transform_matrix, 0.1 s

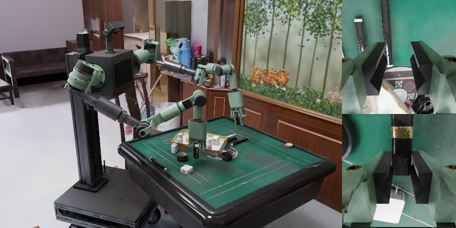R 531 -153 60, 0 0 -100, 100 -9 0, 17. L 698 210 130, 24 -16 -96, 80 -52 29, 24. Camera 936 -1678 866, -32 88 -34, 94 34 0
right matrix: 0.087 0.996 0.001 0.531 0.996 -0.087 0.004 -0.153 0.004 0.000 -1.000 0.060; gripper: 0.017
left matrix: 0.545 0.802 0.245 0.698 0.838 -0.523 -0.156 0.210 0.003 0.290 -0.957 0.130; gripper: 0.024

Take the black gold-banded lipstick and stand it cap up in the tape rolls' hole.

right matrix: 0.090 0.996 -0.001 0.531 0.996 -0.090 0.000 -0.153 0.000 -0.001 -1.000 0.061; gripper: 0.010
left matrix: 0.544 0.804 0.241 0.697 0.839 -0.521 -0.157 0.209 0.000 0.287 -0.958 0.127; gripper: 0.025
